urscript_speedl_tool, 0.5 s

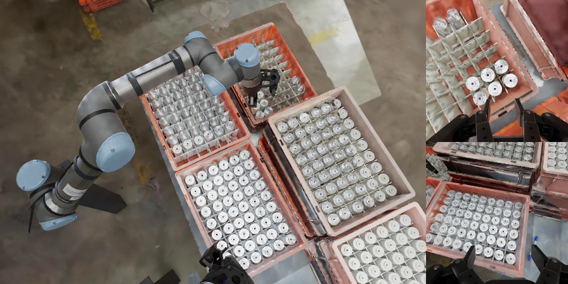R 60 845 -66, 39 85 34, 63 2 -77, 88. L 166 1090 526, 21 98 -2, -9 0 -100, 42. Camera 1265, 0 95 30, 100 0 0

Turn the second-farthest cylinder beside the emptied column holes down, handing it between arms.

speedl(in_tool([0.000, 0.000, 0.000, 0.00, 0.00, 0.00]), a=5) # right
rq_move(0) # right
speedl(in_tool([-0.030, 0.059, -0.099, 0.00, 0.00, 0.00]), a=5) # left
rq_move(136) # left
